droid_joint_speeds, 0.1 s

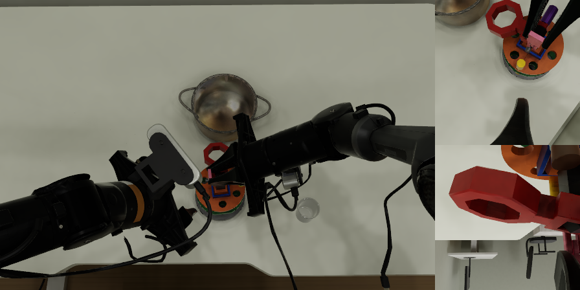R joints 28 115 -53 84 49 40, 247 4 142, -12 79 -60, -99 -15 0, 15. L joints -56 77 -40 12 29 -15, 187 64 216, 32 -38 -87, -77 -64 0, 58. Camera 6 -3 885, 37 1 -93, 3 -100 0

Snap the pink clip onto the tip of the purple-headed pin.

[-0.02, 0.03, 0.03, 0.04, 0.01, -0.09, 0.92, 0.00, 0.00, 0.00, 0.00, 0.00, 0.00, 0.41]
